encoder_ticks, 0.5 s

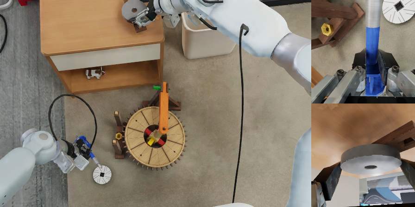R joints 39 70 -87 56 -88 29 27, 744 15 499, 41 58 -71, -82 58 0, 80. L joints -3 -28 79 -88 24 -21 29, 408 262 144, 10 -34 -93, -55 76 -34, 15. Camera 97 64 1443, 33 -6 -94, -18 -98 0
2495,2845,1063,2680,1044,2377,2354,80,2018,1731,2942,1048,2323,1807,2381,15

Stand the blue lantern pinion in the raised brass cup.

2495,2845,1063,2680,1044,2377,2354,40,2077,1700,2866,1268,1923,1581,2426,0
